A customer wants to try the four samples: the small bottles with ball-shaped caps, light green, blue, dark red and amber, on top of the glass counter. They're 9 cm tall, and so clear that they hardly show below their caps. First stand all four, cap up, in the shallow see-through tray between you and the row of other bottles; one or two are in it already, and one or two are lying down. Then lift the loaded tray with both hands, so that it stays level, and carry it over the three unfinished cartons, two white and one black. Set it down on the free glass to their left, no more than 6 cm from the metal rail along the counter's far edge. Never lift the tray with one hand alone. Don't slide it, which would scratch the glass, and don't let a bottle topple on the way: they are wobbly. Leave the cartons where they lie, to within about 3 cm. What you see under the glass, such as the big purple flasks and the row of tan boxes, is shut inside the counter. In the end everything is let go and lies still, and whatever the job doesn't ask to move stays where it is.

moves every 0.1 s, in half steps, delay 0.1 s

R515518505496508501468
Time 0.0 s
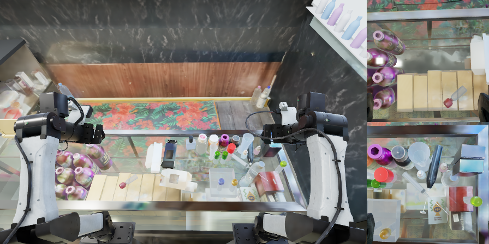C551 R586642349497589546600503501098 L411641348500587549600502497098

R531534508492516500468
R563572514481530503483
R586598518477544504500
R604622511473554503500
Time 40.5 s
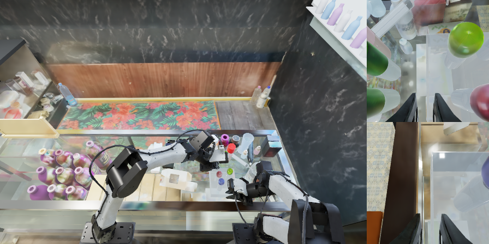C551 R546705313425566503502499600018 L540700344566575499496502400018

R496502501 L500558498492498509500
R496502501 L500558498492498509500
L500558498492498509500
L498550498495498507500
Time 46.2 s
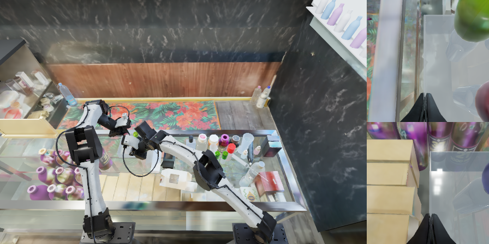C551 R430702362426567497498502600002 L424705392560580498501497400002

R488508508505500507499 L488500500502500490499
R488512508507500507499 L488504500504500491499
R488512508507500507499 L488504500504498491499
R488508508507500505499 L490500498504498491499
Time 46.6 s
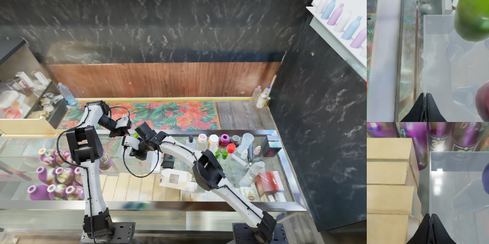C551 R429705362425566498499502600002 L423707393560580498500497400002

R491504506505500505499 L491496496502498490499
R491504506505500505499 L491498496502498490499
R491506506505500505499 L491500496502498490499
R491506506505500505499 L491500496502498490499
R491506506505500505499 L491498496501498492499
R491506506505500505499 L491498496501498492499
R491506504505500505499 L491498496501498492499
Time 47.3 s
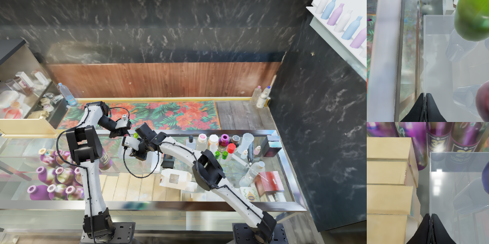C551 R429705362425566498498501600002 L423708393561579499500498400002

R493504505 L493498497501498492499
R495504503 L495498495
L497498493
L499500494
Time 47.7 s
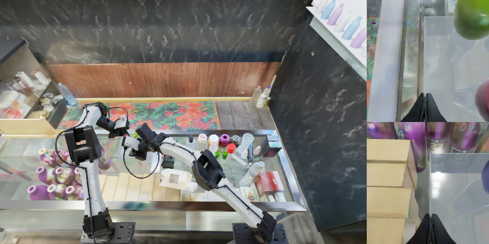C551 R428706363424565498498500600002 L422708393563578501501500400002

L501500494
L501500494
L501500494
L501500494
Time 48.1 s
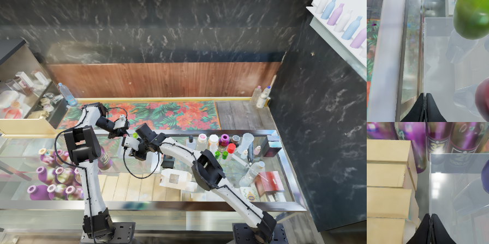C551 R428706363423564498498500600002 L422708393564577501502500400002

L501500494
L501500494
L501500494
L501500494
L501498494
R500502502502502498514 L501500494497502504519
R500502502502502498514 L501500494497502504519
R500502502500502498510 L501498496497502504514
R502500509 L500496498
R504498511 L500496498
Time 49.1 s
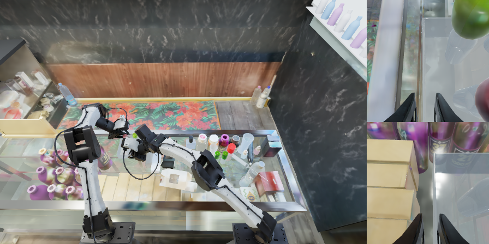C551 R428706362423564497497500600014 L422708393565576501502500400019

R504498511 L500496498
R504494511 L500494498
R502492509 L500490498
R501482506504502501500 L500482500502500502500
R499474508 L502474502504500501500
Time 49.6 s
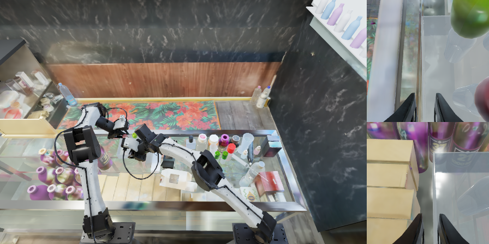C551 R428706362424564497497500600014 L421708393563578501501500400019

R498458510507502505500 L503460505508498500500
R498444510509502508500 L503444505512500502500
R496422509510502510500 L503422507518500503500
R496400509512502514500 L502402509522498502500
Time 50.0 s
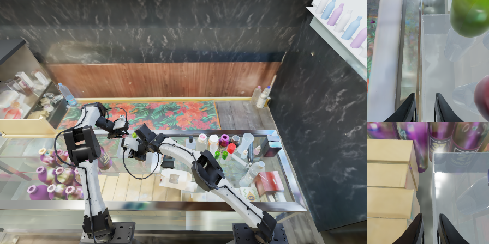C551 R428706362424565498497500600014 L421708393562579501501500400019

R496374511515502517500 L504382509528498501500
R496348511518502522500 L507376507530498502500
R496330509520502524500 L509382504528500501500
R499324508520502524500 L510392500524500501500
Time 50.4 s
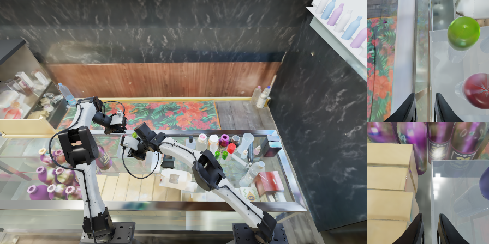C551 R427701362422563499497498600014 L420695394559580509501511401020

R499344506518502522500 L511412498520500500500
R501368504515502519500 L511422498517500497500
R503396505512502514500 L511434498515500497500
R503408505512502512500 L511444498513500496500
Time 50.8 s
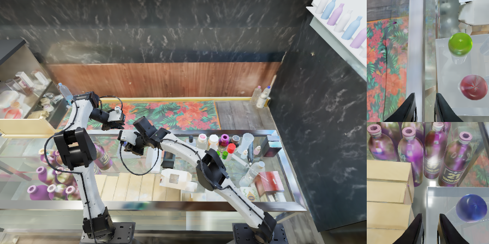C551 R427690362419559501497494600014 L420688395557581515500518402020

R503412505512502512500 L511450498511500496500
R503412505510502512500 L511452498511500496500
R503412505510502512500 L511454498509500496500
R503412505510502512500 L511454498509500496500
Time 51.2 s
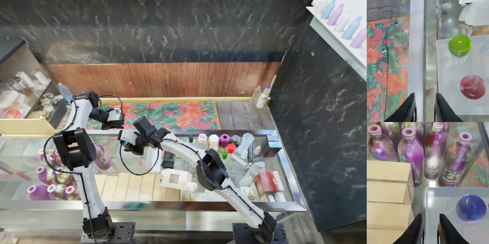C551 R427689362419558501497494600014 L420687394557581515500519402020

R501416504510502512500 L510458500509500496500
R502430502508502510500 L510468502507500495500
R500458502505500507500 L507482503505500495500
R500488502 L507494503
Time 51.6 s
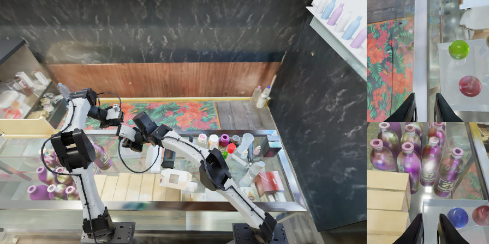C551 R427679362416554504498490599014 L420682394557580519500522403020

R498510502 L506500501
R498514502 L504502501
R498512502 L502504500
R498512502 L502504500
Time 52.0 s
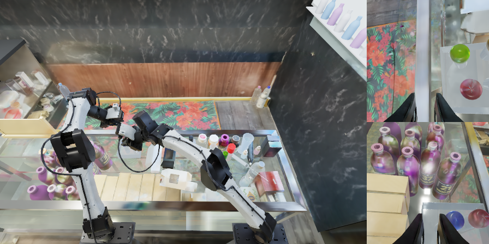C551 R427677362416553504498489599014 L421681394558579519501523403020

R498512502 L500504500
R498512502 L500506500
R498512502 L500506500
R498512502 L500506500
R498512502 L500506500
R498512502 L500504500
R498514502
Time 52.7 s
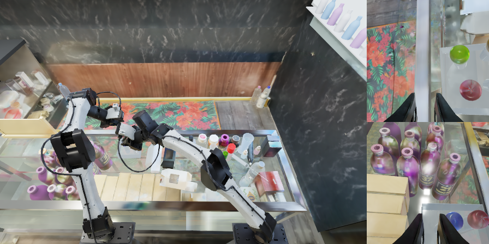C551 R427676363415553505498488599014 L421681394559579519501523403020

R500520500
R500522500
R500518500
R500514500
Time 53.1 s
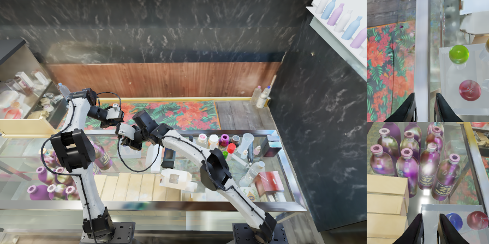C551 R427676363415553505498488599014 L421681394559579519501523403020

R502510500
R500504498
hold
hold
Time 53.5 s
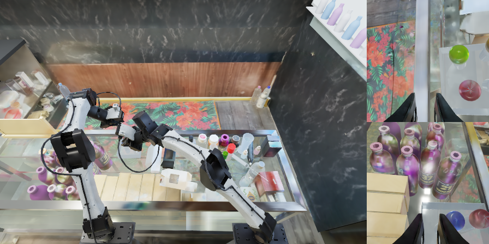C551 R427678363416554504498489599014 L421681394559579519501523403020

hold
hold
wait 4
R500496500
R500496500
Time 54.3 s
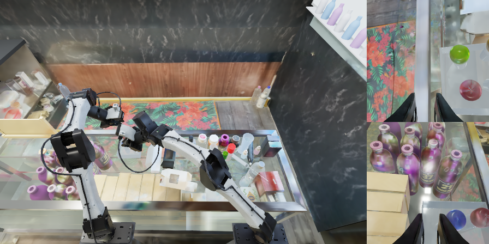C551 R427679363416554504498489599014 L421681394559579519501523403020

R500494500
R500494500
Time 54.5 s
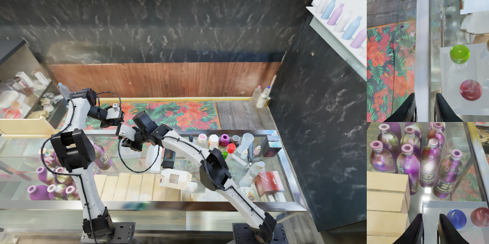C551 R427679363416554504498490599014 L421681394559579519501523403020

done
